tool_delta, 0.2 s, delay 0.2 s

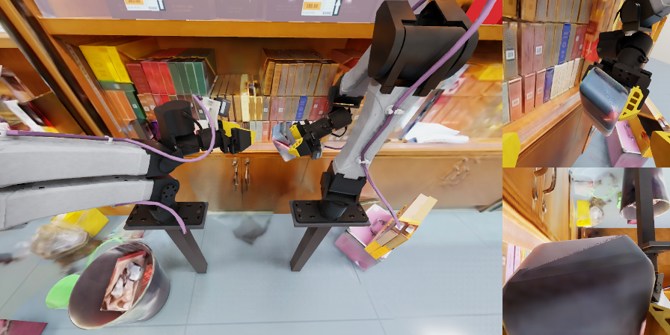R 135 326 461, -83 55 -4, 5 1 -100, 62. L -19 252 425, 85 6 52, 52 -24 -82, 85. Camera 928, 1 69 73, 100 -1 0

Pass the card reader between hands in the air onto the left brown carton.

R563544467488520495459 L497501500499499500501
